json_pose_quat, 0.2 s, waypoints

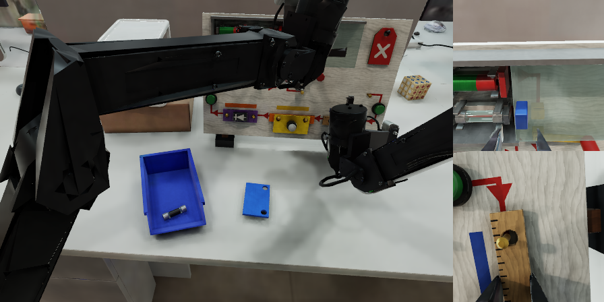R 521 -220 89, 92 -29 -25, -26 0 -97, 21. L 516 -64 266, 97 -3 -26, -4 -100 0, 26. Camera -30 33 483, 74 3 -67, 5 -100 1
{"right": {"position": [0.521, -0.220, 0.089], "rotation": [0.345, -0.492, 0.619, -0.506], "gripper": 0.021}, "left": {"position": [0.516, -0.064, 0.266], "rotation": [0.010, 0.792, -0.015, 0.610], "gripper": 0.026}}

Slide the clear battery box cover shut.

{"right": {"position": [0.520, -0.218, 0.092], "rotation": [0.345, -0.492, 0.617, -0.508], "gripper": 0.011}, "left": {"position": [0.535, -0.067, 0.267], "rotation": [0.011, 0.792, -0.012, 0.610]}}
